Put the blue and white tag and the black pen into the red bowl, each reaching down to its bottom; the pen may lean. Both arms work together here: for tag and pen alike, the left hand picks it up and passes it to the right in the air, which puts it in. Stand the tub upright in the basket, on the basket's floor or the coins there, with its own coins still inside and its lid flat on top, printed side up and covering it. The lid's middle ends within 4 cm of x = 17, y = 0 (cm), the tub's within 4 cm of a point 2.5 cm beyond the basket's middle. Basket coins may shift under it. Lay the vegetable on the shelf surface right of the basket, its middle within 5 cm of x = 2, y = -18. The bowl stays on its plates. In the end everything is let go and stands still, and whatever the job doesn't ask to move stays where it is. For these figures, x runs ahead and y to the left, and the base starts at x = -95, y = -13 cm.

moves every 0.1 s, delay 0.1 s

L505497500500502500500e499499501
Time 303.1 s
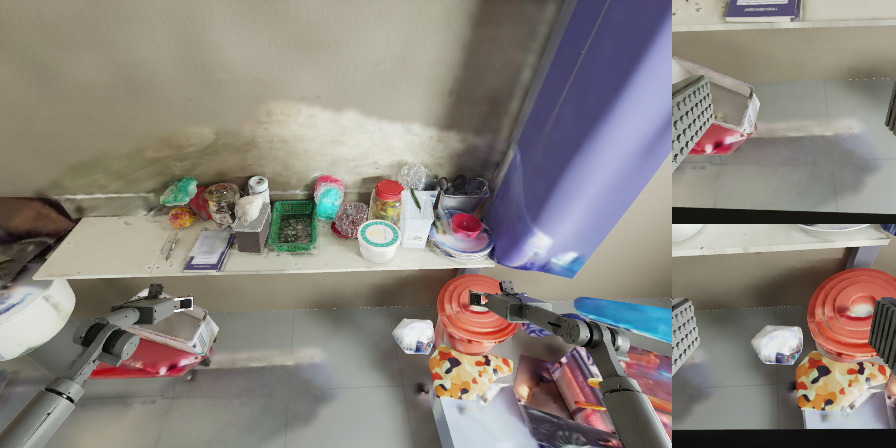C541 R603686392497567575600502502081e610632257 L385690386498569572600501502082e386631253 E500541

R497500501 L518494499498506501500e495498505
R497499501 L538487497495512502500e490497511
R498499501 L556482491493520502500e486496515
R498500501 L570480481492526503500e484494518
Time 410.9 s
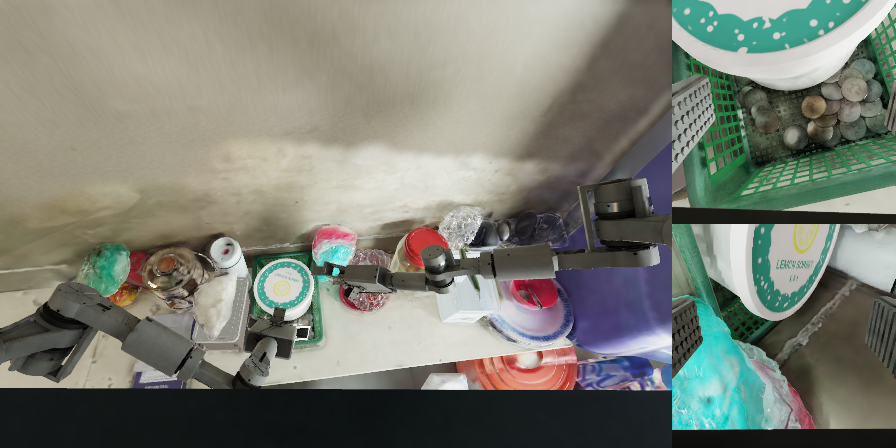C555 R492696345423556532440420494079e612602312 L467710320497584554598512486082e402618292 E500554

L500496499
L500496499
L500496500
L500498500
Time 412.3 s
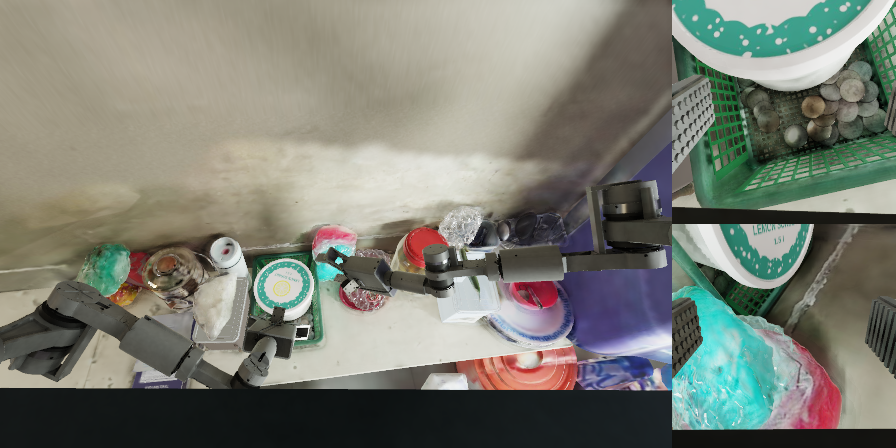C555 R497689349434559546451419533079e615602311 L467709320497584554598512486082e402618292 E500554

R524492484479523502500e512502494
R527494476478523501500e512502494
R528495467478521499500e511502494
R529496460479517497500e511502494
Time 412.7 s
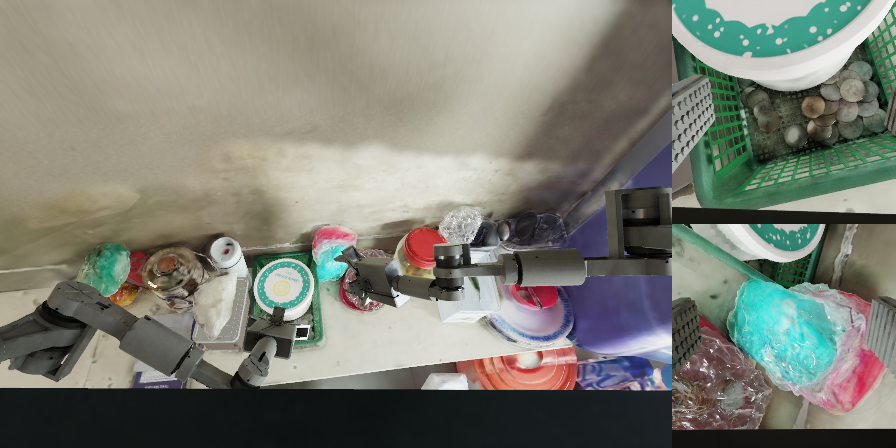C555 R509687338450575544469437572079e620603309 L467709320497584554598512486082e402618292 E500554

R528494457480514497500e511501494
R526493458482511497500e510501495
R521493464486508497500e508500496
R517494471490506497500e505500497
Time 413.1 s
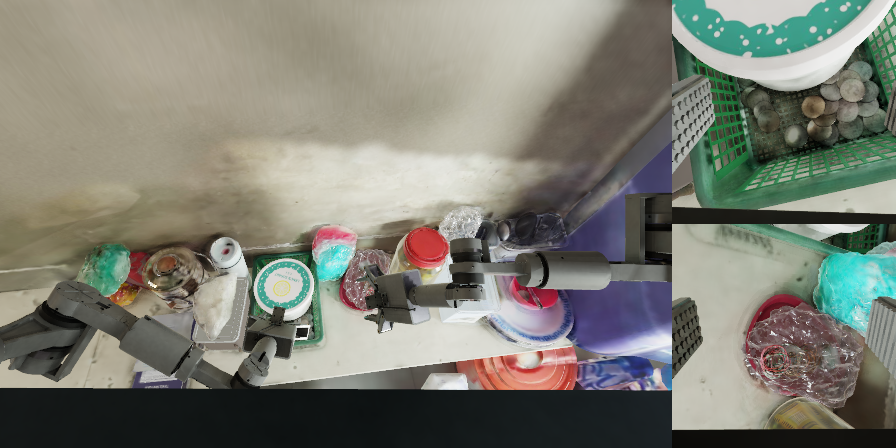C555 R520685323461586531480459589079e624604307 L467709320497584554598512486082e402618292 E500554

R510496483494503498500e503500498
R503498494e501500499
hold
hold
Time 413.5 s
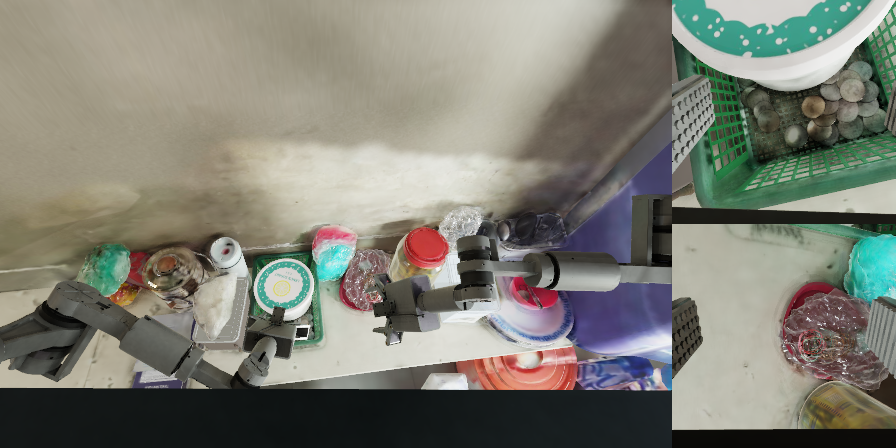C555 R523683316464590526484466593079e625604306 L467709320497584554598512486082e402618292 E500554

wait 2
R503500504500502500500e501500499
R511500515498509499500e503500498
R522500527495517498500e505501497
R532498537494524497500e507501495
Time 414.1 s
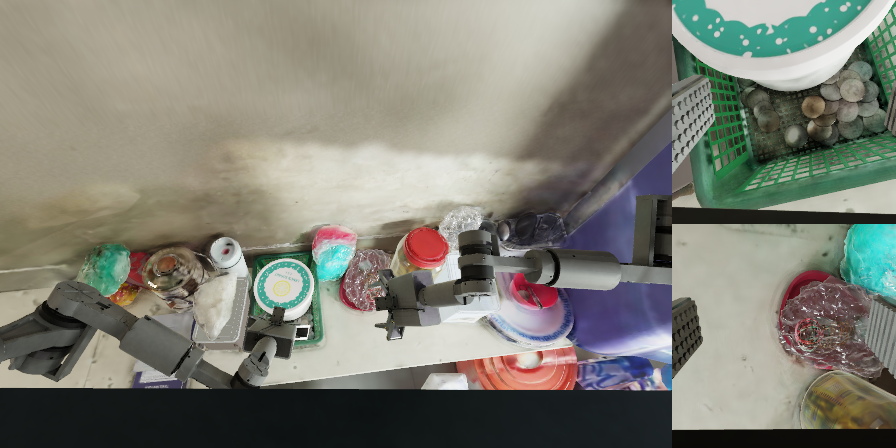C555 R527683321467591527492469595079e626604305 L467709320497584554598512486082e402618292 E500554

R542497542492531497500e508502494
R550495541491535498500e510502493
R557492538490537498500e512501493
R559490531489538498500e512501493
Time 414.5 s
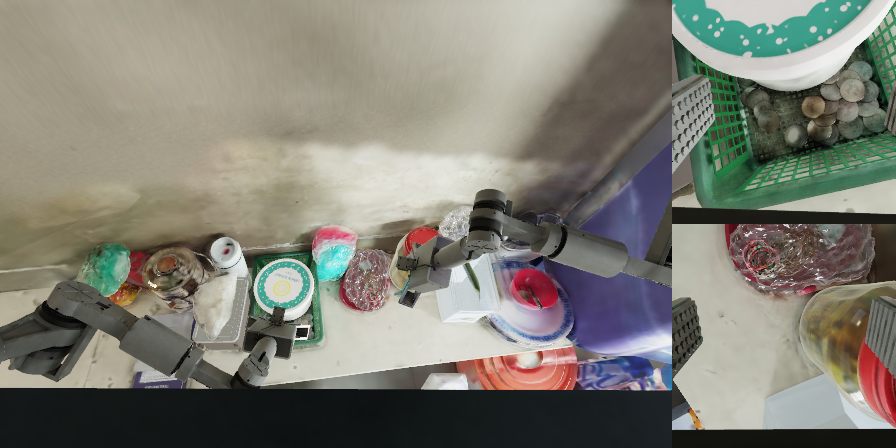C555 R550681340487596525543483588079e631605302 L467709320497584554598512486082e402618292 E500554

R560487525489538499500e512500493
R557485519490536500500e513499493
R553484513490533501500e512499494
R545483508491529501500e511499495
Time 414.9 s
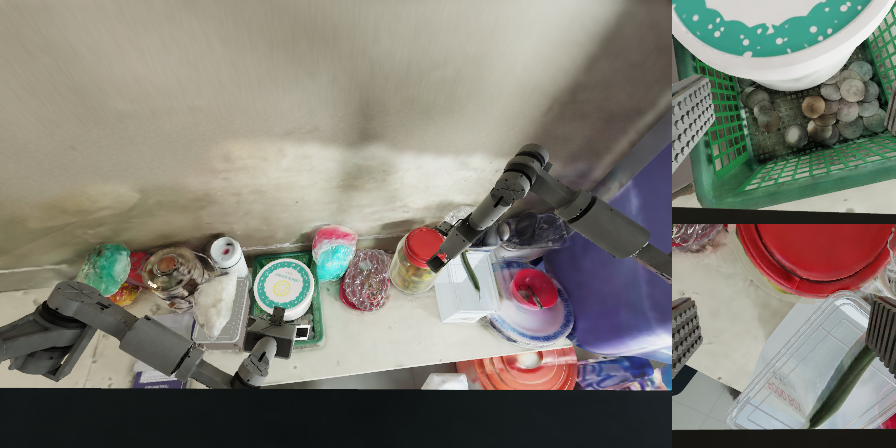C555 R572676348498599514581493559079e636605300 L467709320497584554598512486082e402618292 E500554

R536484506494523501500e509498496
R525488503496517501500e507498497
R515493501497510501500e504499498
R505497500499503501500e502500499
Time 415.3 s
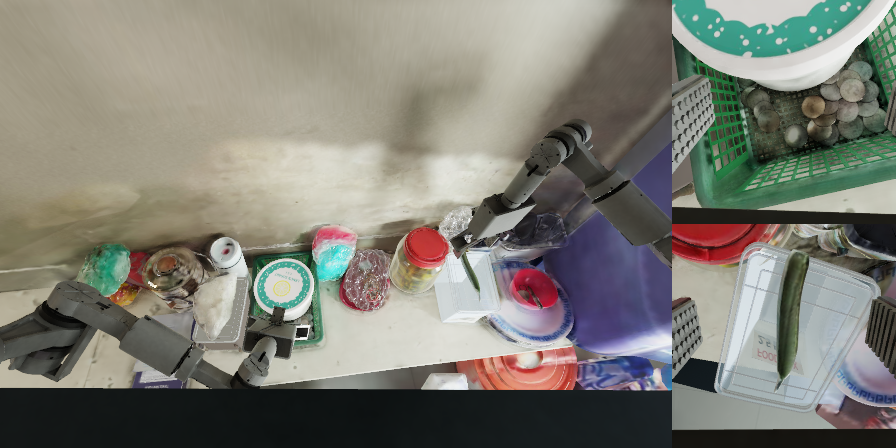C555 R586671349499600505595499531079e639604298 L467709320497584554598512486082e402618292 E500554

hold
hold
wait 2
R502511497502501500500e502505491
R505535490507504500500e508516467
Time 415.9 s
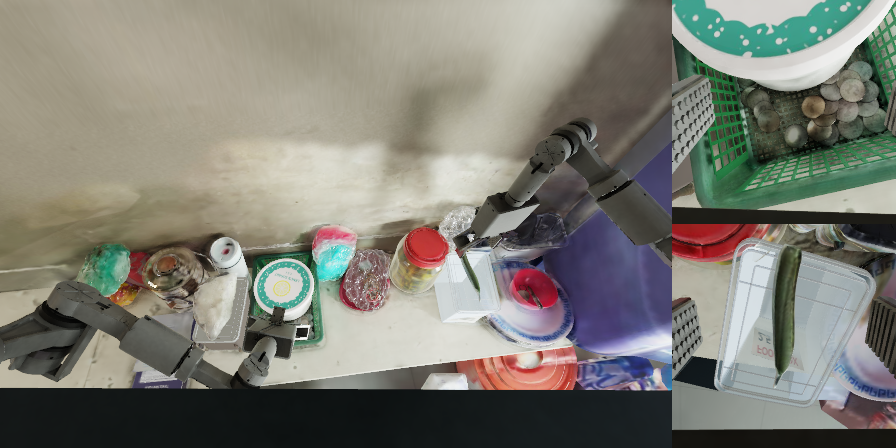C555 R587671349499600505596500529079e640605296 L467709320497584554598512486082e402618292 E500554

R507549481509505501500e512522450
R506539478506503501500e510517456
R502516488e504507480
R501503496
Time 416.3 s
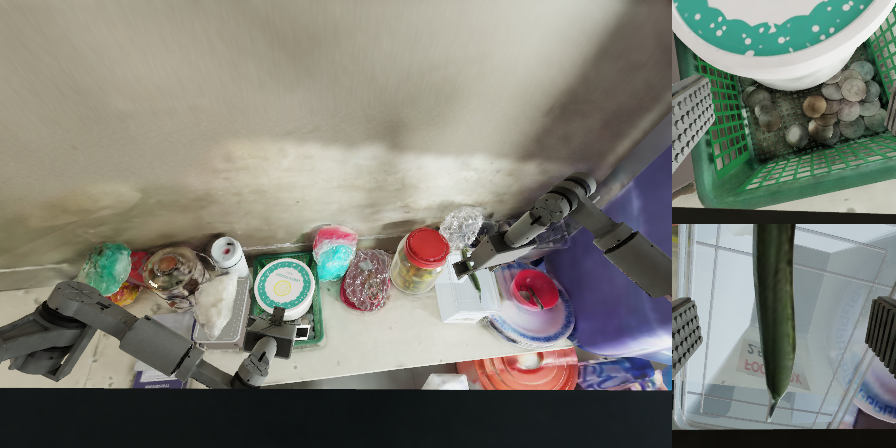C555 R590687342499599514597498524079e644611281 L468709320497584554598512486082e402618293 E500554

hold
hold
hold
R500499500500500500460
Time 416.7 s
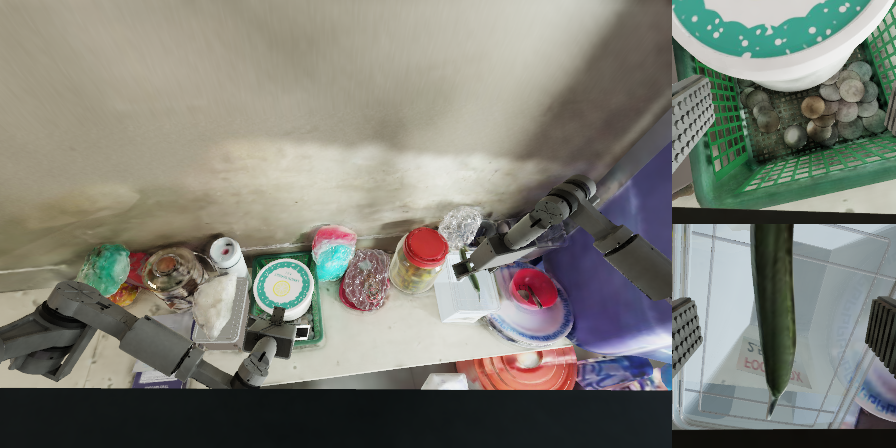C555 R590687342499599514597498524079e644612281 L467709320497584554598512486082e402618292 E500554

R500499500500500500460
R500500500500500500460
R500500500500500500460
R500499500500500500469
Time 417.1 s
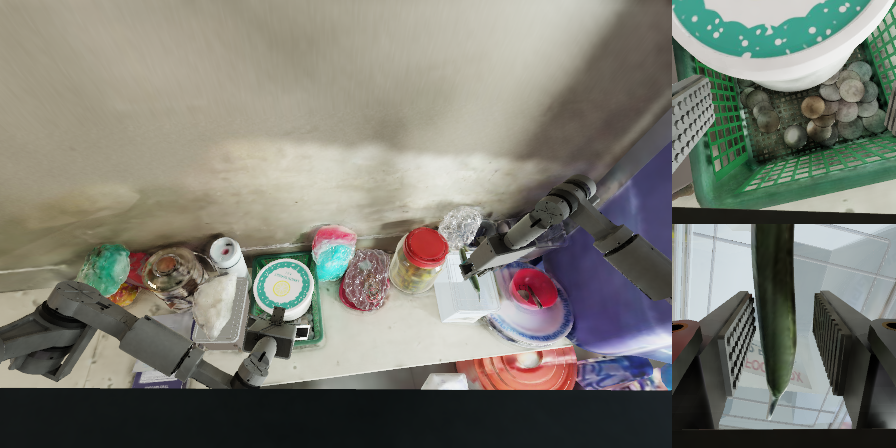C555 R590687342499599515597498524017e644612281 L467709320497584554598512486082e402618292 E500554

R500499500500500500483
R500500500500500500488
R499500500500500500488
R500500500500500500488
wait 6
R499494500
R499489500
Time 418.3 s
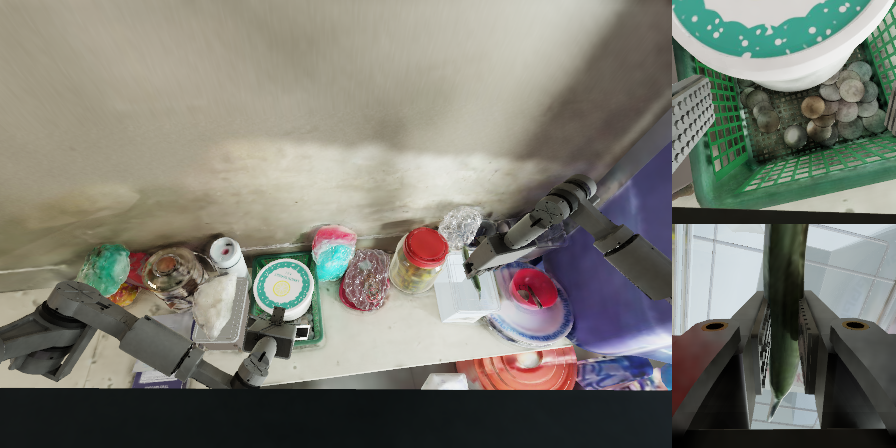C555 R590687342499599515597498524013e644612281 L467709320497584554598512486082e402618292 E500554

R498487500
R497486499
R497486499
R497486499
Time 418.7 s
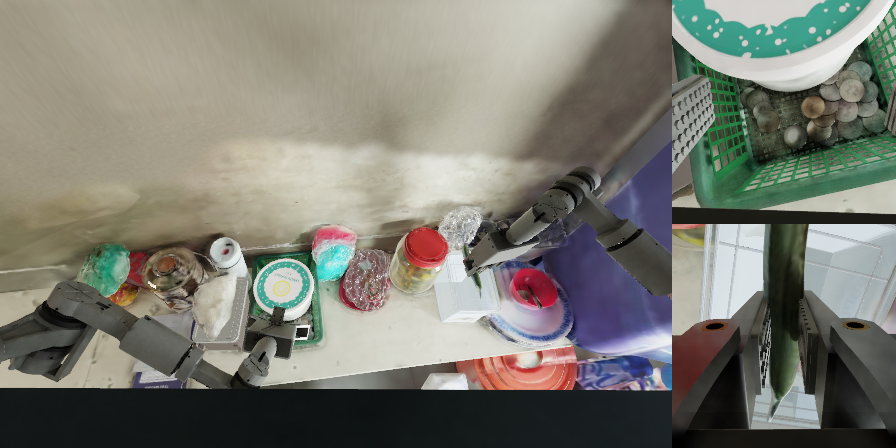C555 R588681341498599515597498524013e644611283 L467709320497584554598512486082e402618292 E500554

R497486499e505492509
R498490499e506492508
R500495501
hold
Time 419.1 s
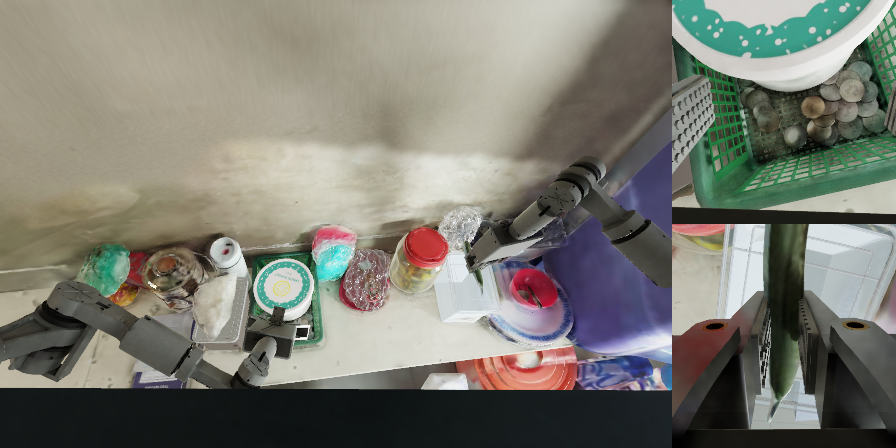C555 R587677341498599515597498524013e645609285 L467709320497584554598512486082e402618292 E500554

hold
hold
R486502493499500501490e492504501
R452506477495498503490e470513506
R414505458491495505490e444520513
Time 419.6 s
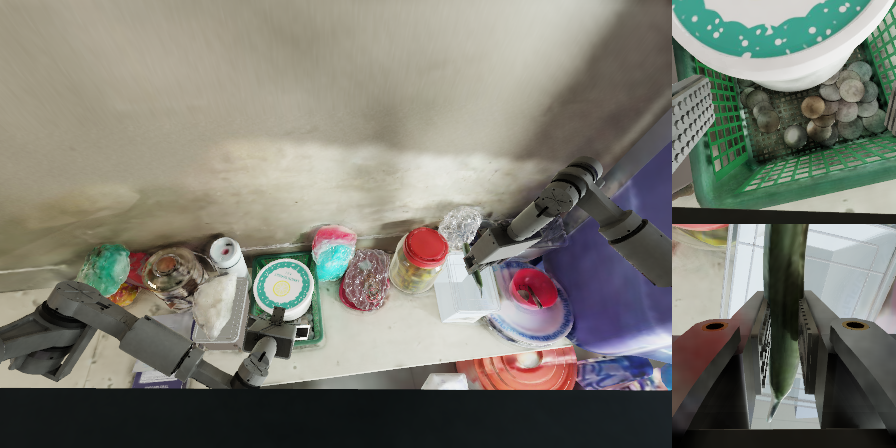C555 R580678337498599511597499525013e638611287 L467709320497584554598512486082e402618292 E500554

R392497445491492506490e426521516
R394487442493489504490e422514515
R412483449495489502490e430507512
R445485468498492502490e455502507
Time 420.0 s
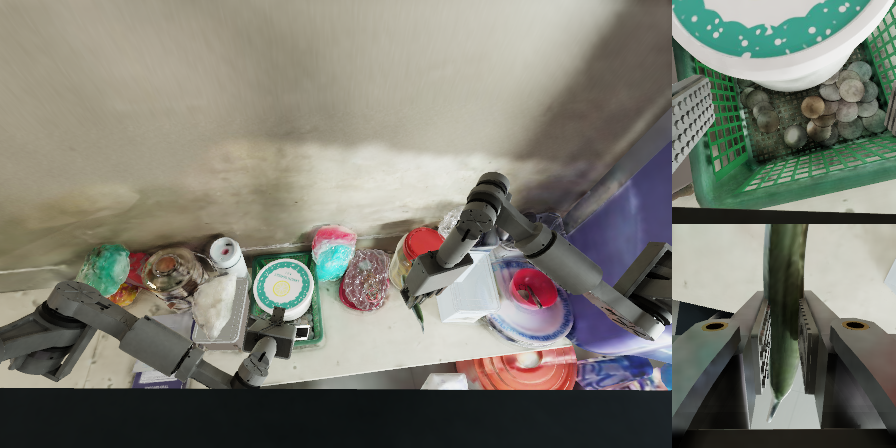C555 R542676316491600500593508535013e615617292 L467709320497584554598512486082e402618292 E500554

R478493487500496501490e483500502
R496498498
hold
hold
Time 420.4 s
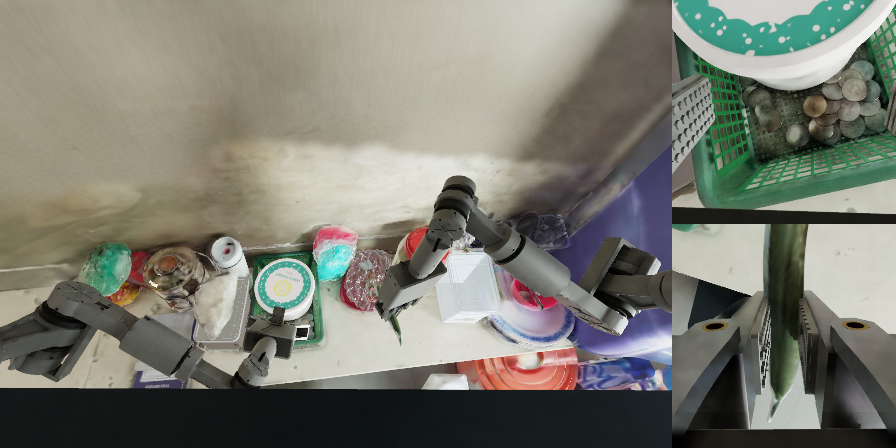C555 R531672310490600499591510540013e605618294 L467709320497584554598512486082e402618292 E500554

hold
R498502501e500500500
R494507502499499501490e497500500
R488513503499498501490e494500500
R483520505499497500490e489499501
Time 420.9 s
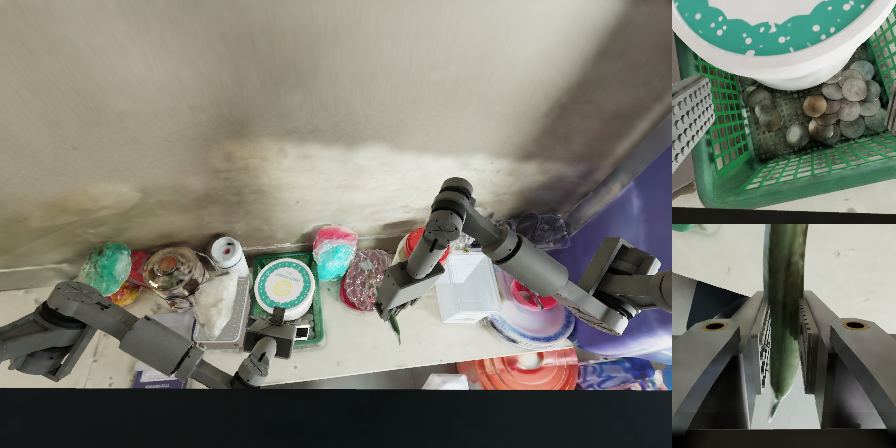C555 R530676311490600498591510540013e603617294 L467709320497584554598512486082e402618292 E500554

R480526505498496500490e485499502
R478530506498495500490e483499501
R479535505499494500490e481498501
R479540504499494499490e480498501
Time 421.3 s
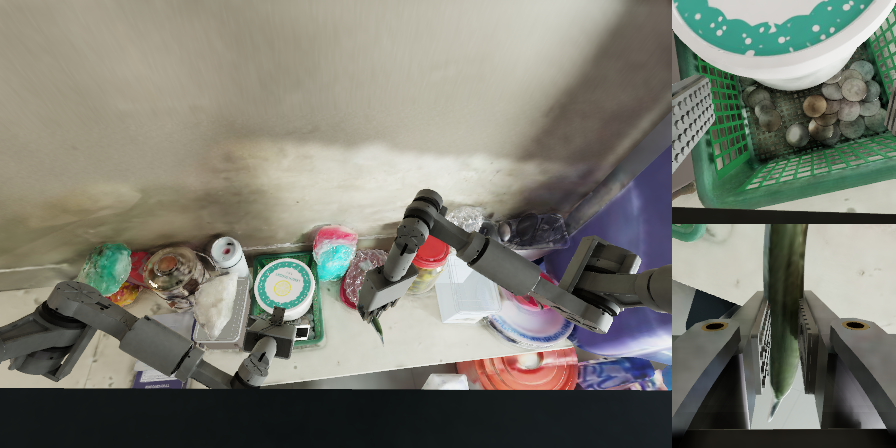C555 R521690314490599495587511547013e597617294 L467709320497584554598512486082e402618292 E500554

R482543504500493498490e478497501
R485543503500492498490e478497501
R490544501500491498490e478496500
R494544501502492498490e480496500
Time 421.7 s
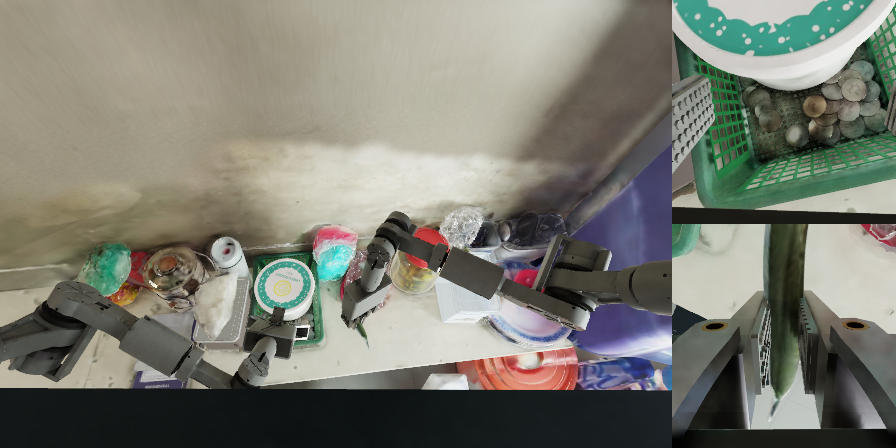C555 R515707316492600494582509556013e589616295 L467709320497584554598512486082e402618292 E500554

R498540500502492497490e480496500
R502536499502491496490e480495499
R504532499502492497490e482496499
R505527499502493497490e485496499
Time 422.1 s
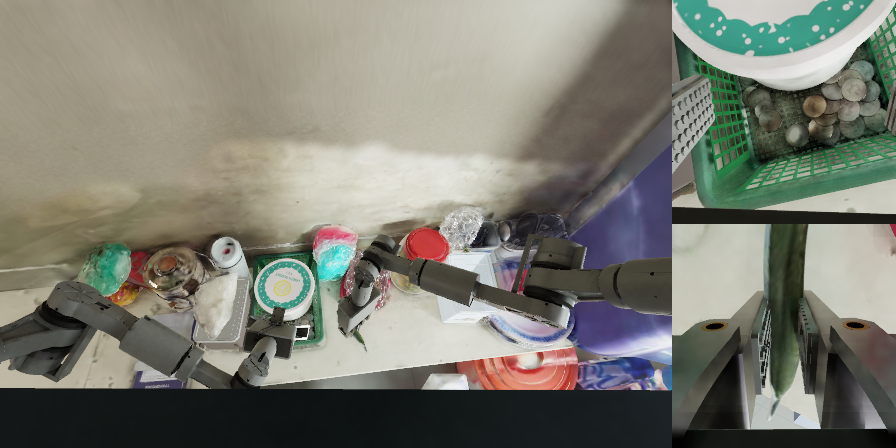C555 R514726316497600498574504567013e580614294 L467709320497584554598512486082e402618292 E500554

R506521500502494497490e488496499
R504514499501495498490e492497499
R503508500e496498500
R502503500e500499500
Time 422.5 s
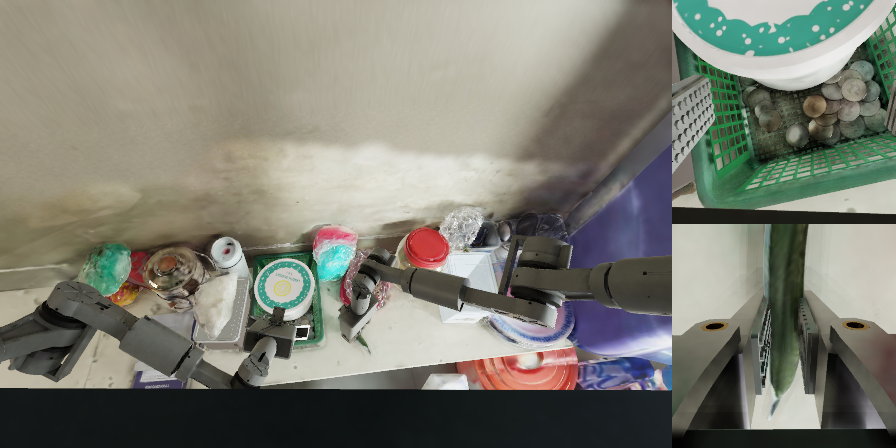C555 R516732316501600499569500572013e576613294 L467709320497584554598512486082e402618292 E500554

hold
hold
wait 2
R500499500500499500533
R500499500500499500533
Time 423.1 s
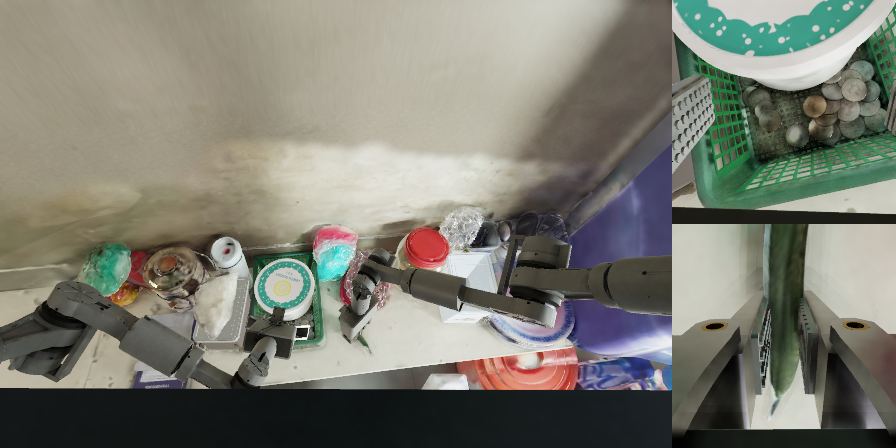C555 R517733316501600500569500572014e575613294 L467709320497584554598512486082e402618292 E500554

R500500500500500500529
R500500500500500500510
hold
hold
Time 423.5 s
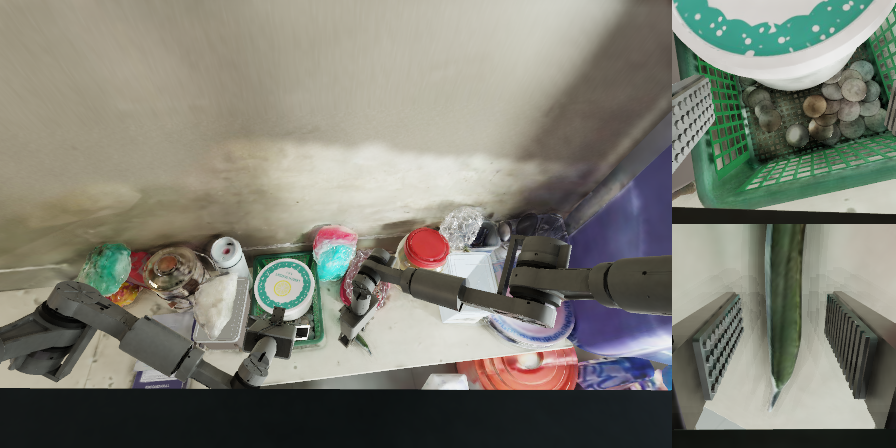C555 R517733316501600500569500573043e575613294 L467709320497584554598512486082e402618292 E500554

hold
R499494500
R500490500
R501488500
R500486500
R501487501
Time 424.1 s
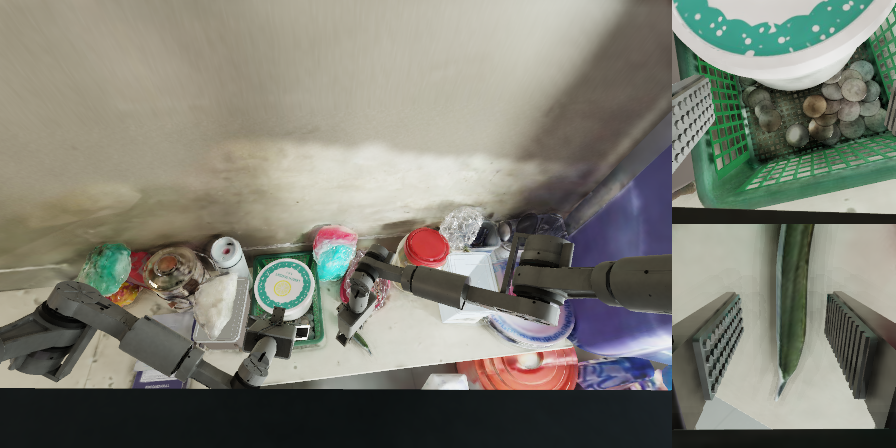C555 R515728316500600500568500574043e577613295 L467709320497584554598512486082e402618292 E500554

R500486501
R500486501e508495510
R500486501e507494511
R501486501
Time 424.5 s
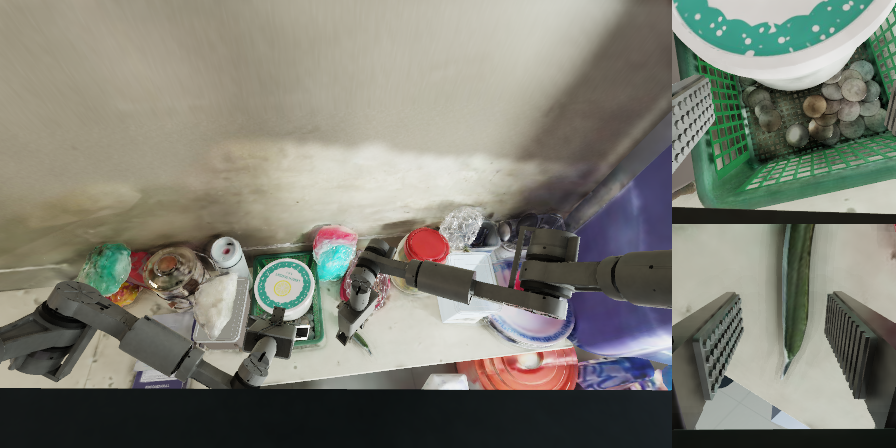C555 R515722316500600500568500573043e581613298 L467709320497584554598512486082e402618292 E500554

R500486501
R500487501
R500486501
R500492500
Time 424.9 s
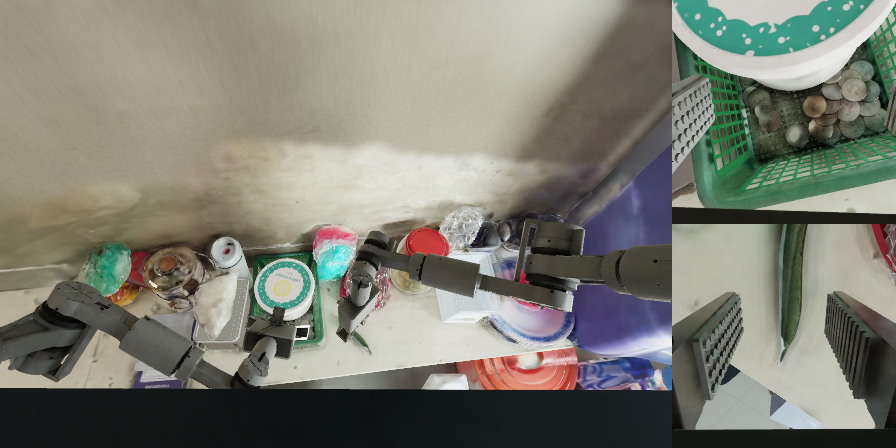C555 R515716316500600500568500574043e583612299 L467709320497584554598512486082e402618292 E500554

hold
hold
hold
hold
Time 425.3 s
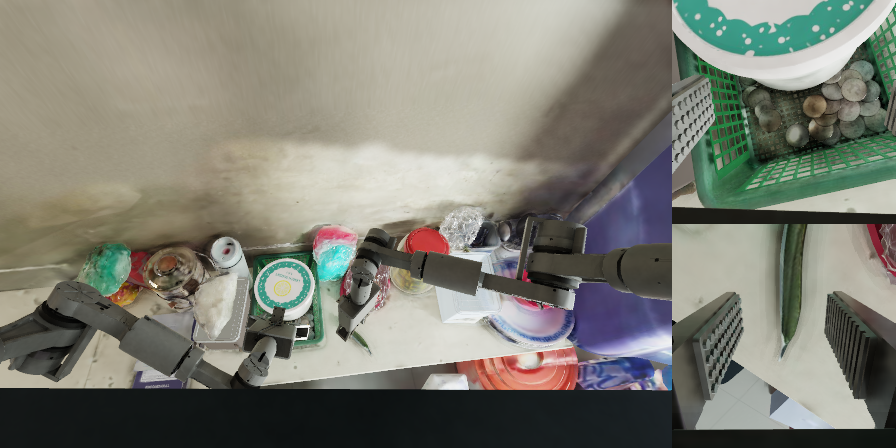C555 R515715316500600500568500574043e583612300 L467709320497584554598512486082e402618292 E500554

hold
hold
hold
hold
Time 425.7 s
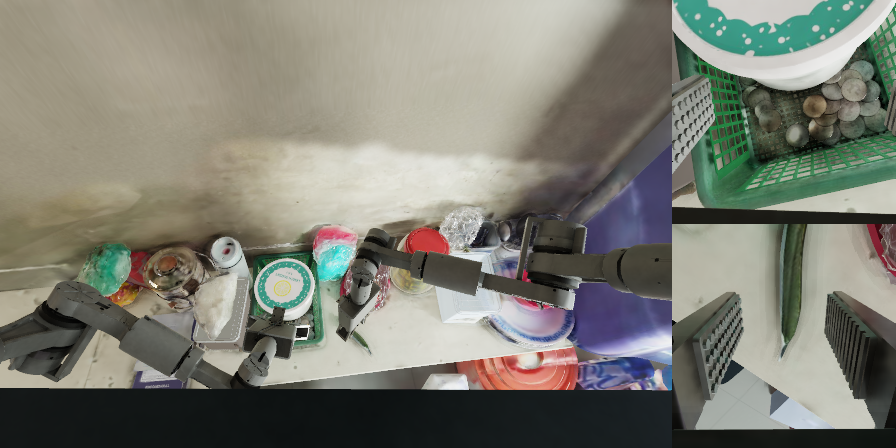C555 R515715316500600500568500574043e583612300 L467709320497584554598512486082e402618292 E500554

hold
hold
hold
hold
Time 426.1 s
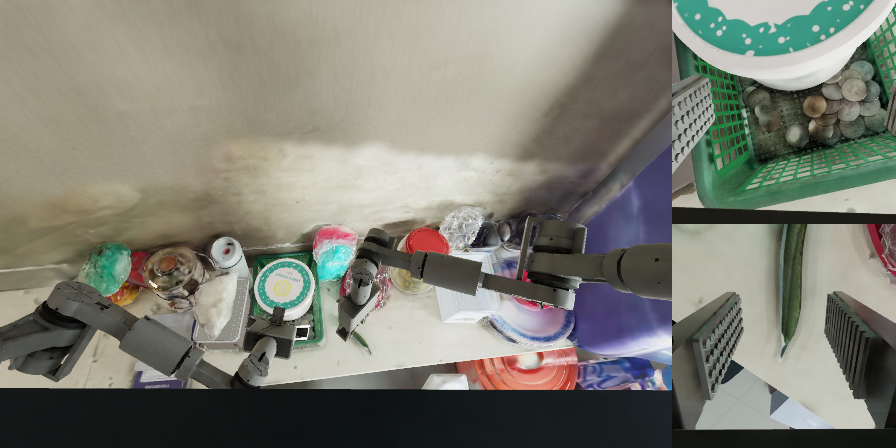C555 R515715316500600500568500574043e583612300 L467709320497584554598512486082e402618292 E500554

hold
hold
hold
hold
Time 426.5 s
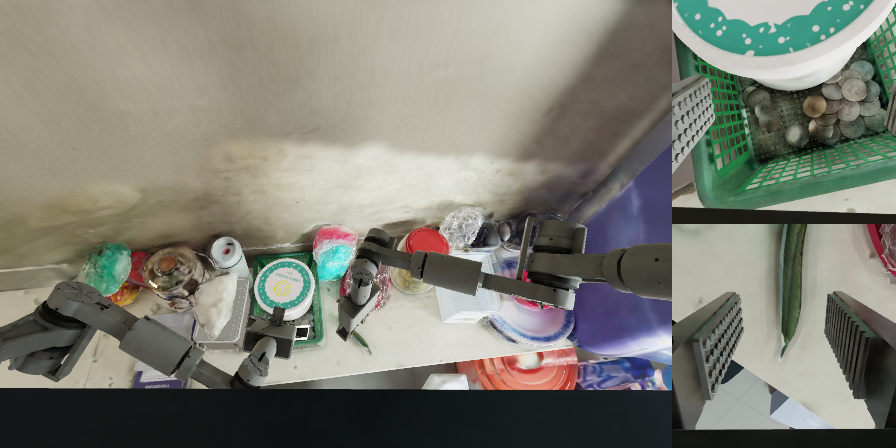C555 R515715316500600500568500574043e583612300 L467709320497584554598512486082e402618292 E500554

done
